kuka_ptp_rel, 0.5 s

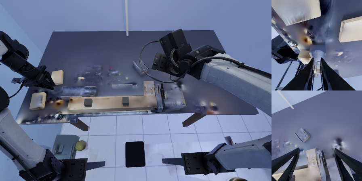R joints 30 93 76 -39 21 42, 389 -154 177, 63 -4 -77, -26 -95 -16, 91. L joints 21 124 105 -86 17 -64, 353 393 87, -13 -36 -93, 99 -8 -11, 18. Camera 26 12 612, 48 -4 -87, -5 -100 2

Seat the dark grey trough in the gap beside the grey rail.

R: GRIP(91.6)
L: PTP_REL {A1 0.14, A2 -0.22, A3 -0.46, A4 0.34, A5 0.07, A6 0.23}
L: GRIP(18.1)
